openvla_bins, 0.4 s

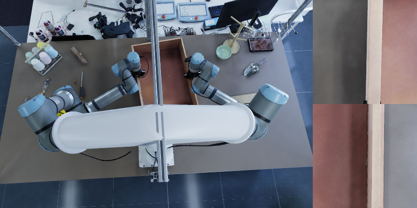R 267 -199 1625, 2 30 95, 98 -18 4, 11. L -147 -207 1627, 0 30 95, 98 -19 6, 16. Camera 1633, 0 -31 -95

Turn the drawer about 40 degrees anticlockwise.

127 117 132 129 125 115 0 128 137 125 127 124 114 0
